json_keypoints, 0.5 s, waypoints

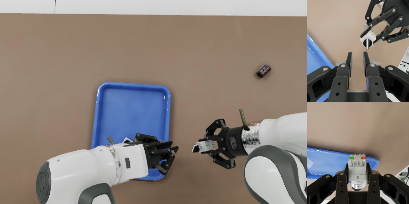R 435 -158 142, -10 51 -85, -98 -19 0, 34. L 432 -52 207, 16 -72 -68, -62 -61 49, 21. Camera 452 7 883, 16 -1 -99, 0 -100 1
{"right": {"points": [447.3, -219.2, 244.1, 461.1, -152.9, 141.5, 408.5, -163.2, 141.7]}, "left": {"points": [412.4, 34.3, 288.4, 418.7, -64.1, 216.9, 444.5, -39.0, 196.6]}}

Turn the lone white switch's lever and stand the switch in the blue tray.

{"right": {"points": [467.1, -209.0, 240.6, 461.3, -132.2, 148.1, 441.7, -136.3, 148.1]}, "left": {"points": [420.8, 16.9, 278.9, 425.9, -84.4, 211.4, 452.5, -60.6, 190.4]}}
